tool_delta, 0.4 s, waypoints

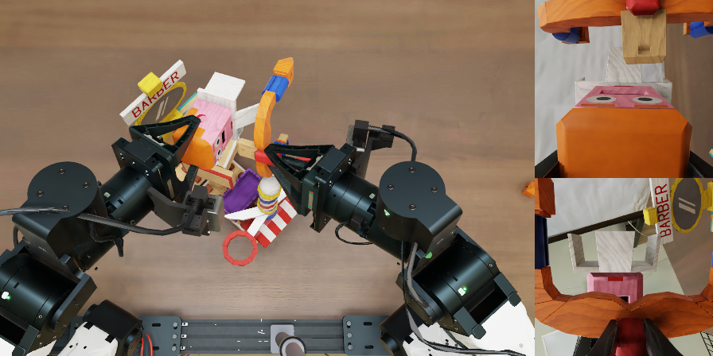R 15 521 187, -78 24 57, 4 94 -34, 18. L -87 519 210, 59 27 76, -1 94 -33, 54. Camera 896, 1 96 29, 100 -1 0

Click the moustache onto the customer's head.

R497487495506500499484 L502496499503500501484
